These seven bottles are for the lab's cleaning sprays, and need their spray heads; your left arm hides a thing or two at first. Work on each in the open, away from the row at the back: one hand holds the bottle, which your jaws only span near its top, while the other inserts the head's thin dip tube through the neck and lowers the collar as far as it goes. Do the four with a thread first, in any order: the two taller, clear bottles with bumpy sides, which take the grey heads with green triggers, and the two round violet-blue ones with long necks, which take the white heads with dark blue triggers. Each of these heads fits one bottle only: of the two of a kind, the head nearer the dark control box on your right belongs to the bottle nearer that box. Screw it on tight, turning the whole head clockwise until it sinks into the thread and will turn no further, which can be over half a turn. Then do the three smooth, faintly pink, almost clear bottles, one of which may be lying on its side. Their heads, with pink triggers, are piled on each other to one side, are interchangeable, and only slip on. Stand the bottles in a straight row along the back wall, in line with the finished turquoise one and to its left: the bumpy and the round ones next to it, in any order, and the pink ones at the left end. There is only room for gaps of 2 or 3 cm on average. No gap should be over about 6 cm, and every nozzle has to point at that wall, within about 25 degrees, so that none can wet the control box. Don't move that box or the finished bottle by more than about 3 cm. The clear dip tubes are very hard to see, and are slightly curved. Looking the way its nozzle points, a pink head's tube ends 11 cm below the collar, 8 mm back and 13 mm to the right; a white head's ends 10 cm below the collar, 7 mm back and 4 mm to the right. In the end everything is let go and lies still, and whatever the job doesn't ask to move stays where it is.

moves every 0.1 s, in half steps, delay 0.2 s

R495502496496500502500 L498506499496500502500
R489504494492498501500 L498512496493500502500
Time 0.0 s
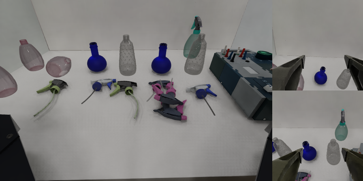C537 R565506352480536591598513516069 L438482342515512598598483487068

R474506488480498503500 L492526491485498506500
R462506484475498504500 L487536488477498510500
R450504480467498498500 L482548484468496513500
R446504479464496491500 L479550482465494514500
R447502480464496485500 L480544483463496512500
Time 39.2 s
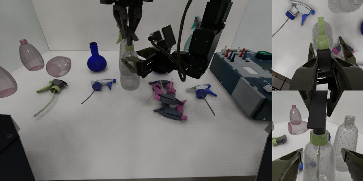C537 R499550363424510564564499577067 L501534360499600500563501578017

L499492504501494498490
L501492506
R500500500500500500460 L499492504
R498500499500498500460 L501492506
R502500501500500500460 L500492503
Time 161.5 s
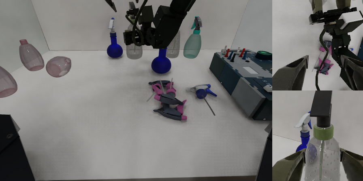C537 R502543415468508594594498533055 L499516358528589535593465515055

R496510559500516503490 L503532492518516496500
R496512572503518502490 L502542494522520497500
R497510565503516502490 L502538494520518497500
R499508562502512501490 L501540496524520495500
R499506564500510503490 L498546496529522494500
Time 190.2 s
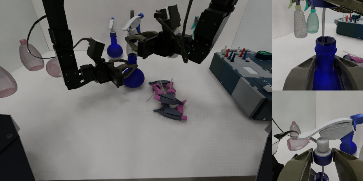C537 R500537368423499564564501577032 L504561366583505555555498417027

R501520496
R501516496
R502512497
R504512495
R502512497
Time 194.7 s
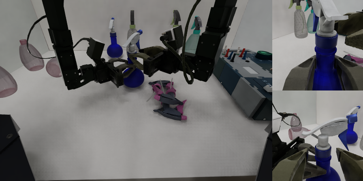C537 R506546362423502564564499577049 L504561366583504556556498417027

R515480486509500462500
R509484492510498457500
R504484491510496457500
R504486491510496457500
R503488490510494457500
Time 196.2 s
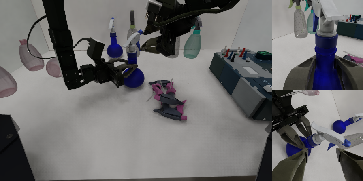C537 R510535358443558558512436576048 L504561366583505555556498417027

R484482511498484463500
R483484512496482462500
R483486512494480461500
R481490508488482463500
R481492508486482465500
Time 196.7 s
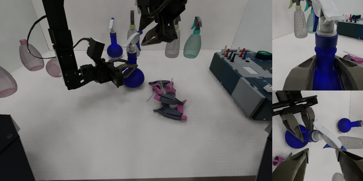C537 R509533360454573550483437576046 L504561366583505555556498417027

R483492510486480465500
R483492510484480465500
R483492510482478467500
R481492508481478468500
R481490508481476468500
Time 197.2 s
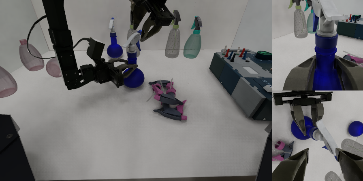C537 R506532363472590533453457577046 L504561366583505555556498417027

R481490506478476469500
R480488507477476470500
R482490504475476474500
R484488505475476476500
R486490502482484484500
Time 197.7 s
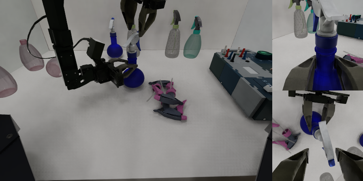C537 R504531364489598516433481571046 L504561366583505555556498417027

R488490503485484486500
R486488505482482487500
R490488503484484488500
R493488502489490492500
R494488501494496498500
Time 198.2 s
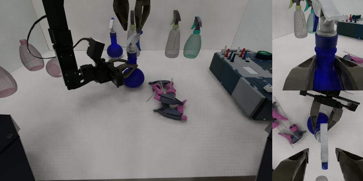C537 R501531365501600501421500562046 L504561366583505555556498417027

R497490500
R497490500
R497492500
R497492500
R499494502
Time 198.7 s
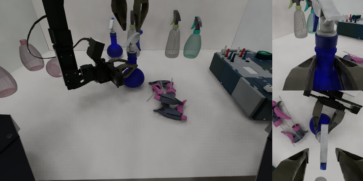C537 R501530365501600499421501561046 L504561366583504555556498417027

R499494502
hold
hold
hold
hold
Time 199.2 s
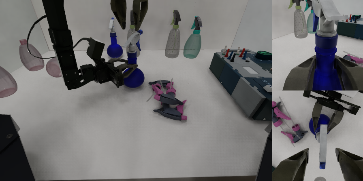C537 R501529365501600499421501561046 L504561366583504555556498417027

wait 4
R499504502
R502510501
R500522503
R499532502
R503548500498502496500
R504556498498504496500
R505544496
R505538496
R505536496
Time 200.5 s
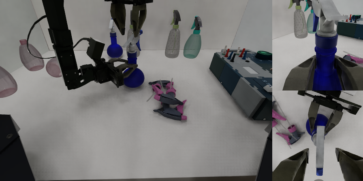C537 R500536367500600500421500561046 L504561366583504555556498417027

R505534494
R506530495
R506526495497504498500
R508522493497504498500
R508516493
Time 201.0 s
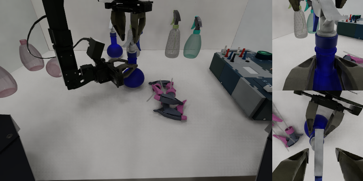C537 R499540367500600500421500562046 L504561366583504555556498417027

R506514492497502498460
R506512492497502498460
R506512492497502498469
R504512491497502498488
R505510494497502498488
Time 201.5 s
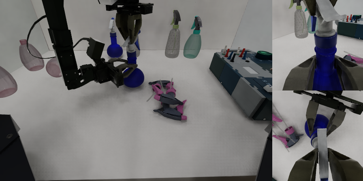C537 R500541367500600500422500562013 L503561367583505556556498417027

R502508494498502499489
R502506497
R501512496
R501514498
R502520497
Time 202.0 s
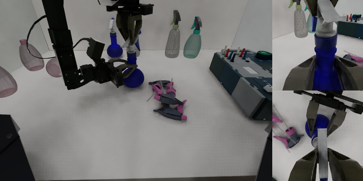C537 R500541367500600500422500563013 L503561366583505556556498417027

R502522497
R501522498498528499490
R501522498497558498490
R503520500497574498490
R501522498497576498490
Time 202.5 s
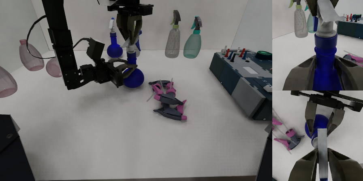C537 R500541367500600500440500580013 L503561367583505556556498417027

R501518498498574499490
R502518497497574498490
R501514498498574499490
R501514498500574497490
R503512500500546497490
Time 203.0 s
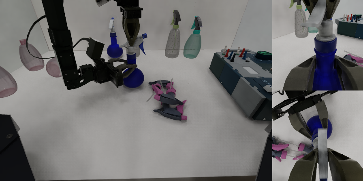C537 R501542367500600499492501600013 L503561367583505556556498417027

R500512500498518499490
R500510500
R501512498
R503512500
R501512498
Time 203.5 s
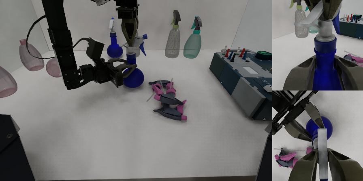C537 R501542367500600499512501599012 L503561367583505556556498417027

R502510501
R500510500
R500512500
R500512500
R501512498
R502512501
R500510500
R501508498
R500508500
R500508500498536499490
R501508498498570499490
R503508500500588500490
R503508502500590500490
R502508501500590500490
R502508501500592500490
R502506501500594500490
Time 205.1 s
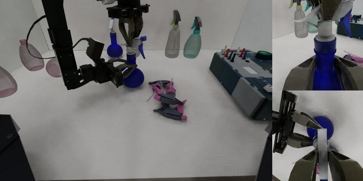C537 R502542366500600498569501572012 L503561367583505556556498417027

R502506501501594498490
R500506503501560498490
R500508503501524498490
R501502506502506501490 L500500500502500501530
R502498504 L500500500502500501530
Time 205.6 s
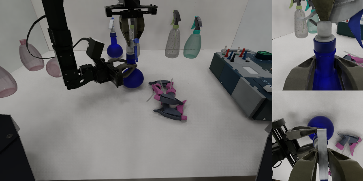C537 R502543365500600498597501526012 L503561367583505556556498417027

R501492506 L499496502500498500524
R502492504 L489490512498494499506
R502486504 L486490512498494499500
R504484505 L486496512
R502484507 L484504511496494502500
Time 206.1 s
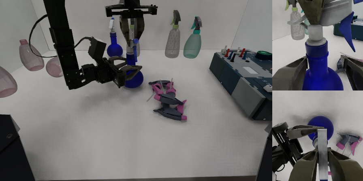C537 R502543366500600498597501525012 L506559365584503554554500416055

R501484506 L484504511496494502500
R500486507503454502490 L484502511497494500500
R498486509503410502490 L486502509
R497486510503384502490 L486502509
R493484512503378502490 L488500509
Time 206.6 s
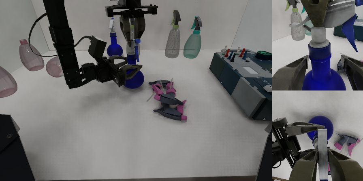C537 R502542365500600496587501549012 L506559365584504554554499416055

R490484513505378504490 L491500506
R490486513505378504490 L495502504
R489486512505378504490
R486484512504376505490
R487484508504376505490
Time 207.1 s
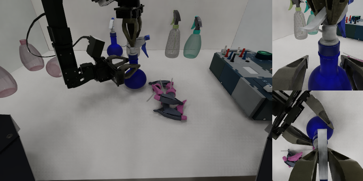C537 R503543366502600496507504600012 L504559366583504556556499417055

R485484506504376505490
R485486504504376505490
R485484504502378504490
R486484502503422502490
R486484505505468504490
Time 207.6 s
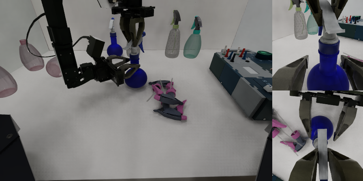C537 R502543366502600497420504560012 L504559366583504556556499417055

R488484506505492504490
R490484507505496504490
R491486506503496502490 L501500498500500500460
R489484504503496502490 L501500498500500500460
R491486506 L501500498500500500460
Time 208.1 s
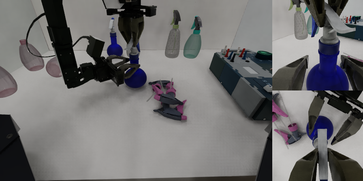C537 R502542366502600498413503549012 L504559366583504555556499417036

R493488502 L499502502499500502472
R494492501 L499502502499500502472
R494494501 L500504500499500502472
R497494500502544501490
R497494500502588501490 L498504499
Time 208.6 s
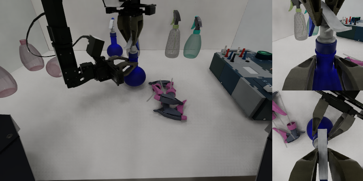C537 R501541366502600499414503551012 L504559366583503555556499417028

R498494503502570501490 L498504499
R499496502502532501490 L497506500
R499496502500510503534 L499504502
R499496502500506503534 L498504499
R499496502499504502526
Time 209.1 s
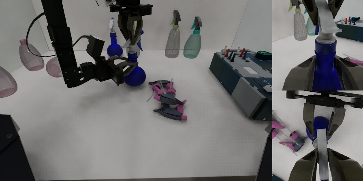C537 R501541366502600499435502576028 L504559367583504556556499417028

R505496504500504500507 L502496497
L503494500
R503500502
R503500502 L503496500
R502486501
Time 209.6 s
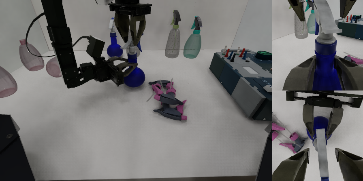C537 R501541366501600498436502577044 L504560366583505556556499417027

R504476501
R502460501
R500456503
R502462504
R500468503
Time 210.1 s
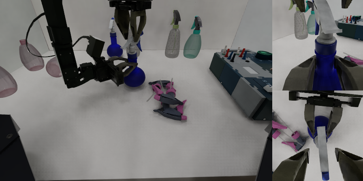C537 R501536366502600498436502577044 L504559366583504556556499417027

R500474503
R499476502
R500478503
R499478502
R500478503
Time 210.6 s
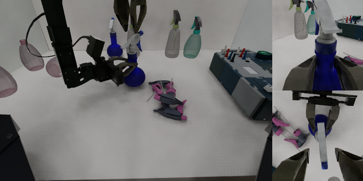C537 R501531366502600498436502577044 L504559366583504556556499417027

R500482503
R499488502
R499494502
R499494502
R499496502
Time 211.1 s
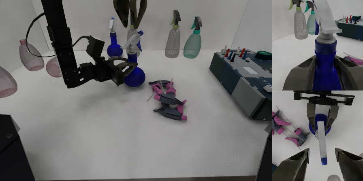C537 R501528367501600498436502577044 L504559366583504556556499417027

R499496502
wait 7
R501494498 L501496506
R504486498501500498500 L503492512
R513490490508496493500 L512480537500492500490
R518500479512492491500 L520472563503486500490
R526520465515488486500 L529468579504478501490
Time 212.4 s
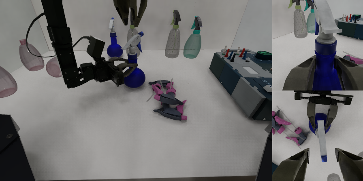C537 R502526367502600500436501577044 L504560368582507556557497418027

R533538460516486485500 L534468585506476499490
R536548459516486485500 L533470587504474498490
R539552462515484486500 L531472588504472498490
R540556460514482485500 L532468591504470498490
R539556462515480486500 L533470592504470498490
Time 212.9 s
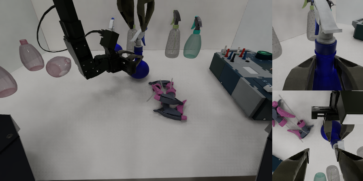C537 R508530360510599514429497571044 L510558384571508570570498429027

R530546470511486488500 L525474566504480498490
R530546470508484489500 L524478565503480500490
R537550468508480489500 L525482574502476501490
R539556462510476490500 L529482584502472501490
R530546470507482490500 L527482560503480500490
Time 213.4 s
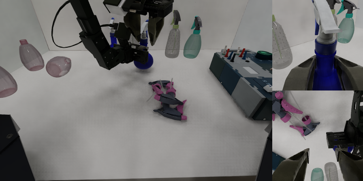C537 R514539353513595527420494560044 L515556401554509583584499445027

R531548468504480491500 L525482564503480500490
R536554465504478491500 L527482575503476500490
R543560460506474492500 L531478586503472500490
R532548467503480492500 L524480561502480497490
R536554462502476491500 L525478556502484497490
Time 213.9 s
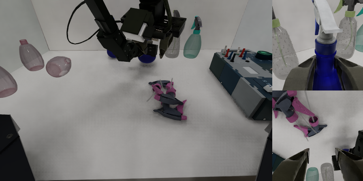C537 R519546348510593536412492547044 L520556416538511592592501461027

R545564456500472493500 L528478566502482497490
R545564454500472493500 L527476568504484498490
R548566453498474493500 L523478562502488497490
R545564454495474494500 L523480552504492495490
R544558458495476494500 L519480544504496495490
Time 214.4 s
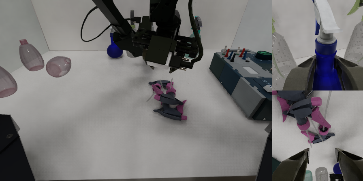C537 R525555341505592540406491532044 L524556426529512595596501471027

R538548463493482492500 L515480544505498496490
R537542468493486492500 L511476546505498496490
R531536476493490492500 L503474540507498498490
R527528480495494494500 L499476534507498498490
R524524485495498494500 L498480533507498498490
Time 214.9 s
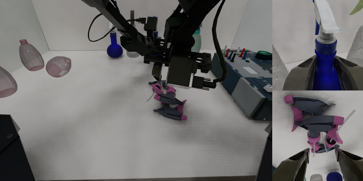C537 R529561336499592539402491519044 L528559433527512595596500472027

R524522488496500492500 L501476526
R524520488494500491500 L499478522
R524520488494500491500 L496480519
R520520490496500492500 L496482519
R513514492496500495500 L495486516
